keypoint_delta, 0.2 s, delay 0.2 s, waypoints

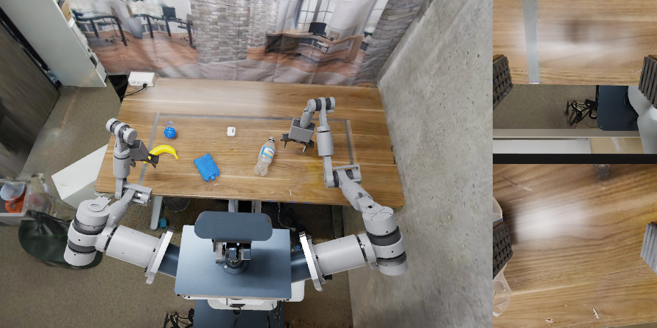R 238 1150 675, -3 100 2, 96 3 -27, 81. L -435 1101 556, 1 100 4, 100 -1 -3, 81. Camera 1259, 1 89 46, 100 -1 0

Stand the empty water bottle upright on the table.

R378514510515502520511496507
